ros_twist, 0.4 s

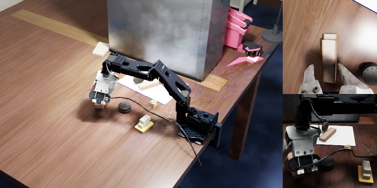R 304 66 41, 23 -4 -97, -87 -45 -19, 41. Camera -382 822 833, 45 -65 -62, -82 -57 0

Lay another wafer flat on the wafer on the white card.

twist: {linear: {x: 0.005, y: 0.000, z: -0.018}, angular: {x: -0.01, y: 0.05, z: 0.00}}
gripper: {position: 0.040}
